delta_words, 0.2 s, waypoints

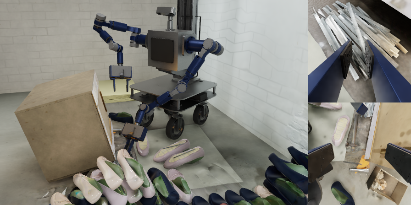R -236 577 1842, 4 90 -44, -92 -14 -37, 86. L -171 869 1494, -34 74 -58, -86 1 51, 20. Camera 960, 0 34 94, 100 0 0

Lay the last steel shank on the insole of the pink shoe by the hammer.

R left 1 open 1 L right 0 tipaway 0 close 2
